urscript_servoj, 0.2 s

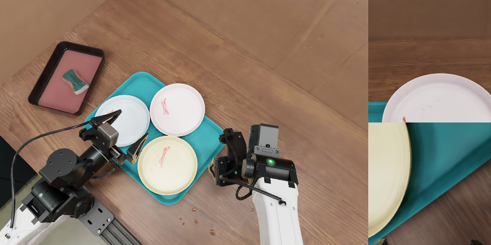R joints 30 113 86 -55 -25 -17, 318 12 99, -9 43 -90, 74 -58 -35, 42. L joints 0 1 2 -6 0 2, 243 249 182, 100 0 -10, -1 -100 -4, 94. Camera 167 7 761, 27 23 -93, 65 -76 0
servoj([0.5184, 1.9792, 1.5060, -0.9560, -0.4339, -0.2950]) # right
rq_move(142) # right
servoj([0.0013, 0.0174, 0.0273, -0.1056, 0.0064, 0.0375]) # left
rq_move(0) # left

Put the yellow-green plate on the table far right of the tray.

servoj([0.5352, 2.0473, 1.6139, -1.0084, -0.4718, -0.3279]) # right
rq_move(141) # right
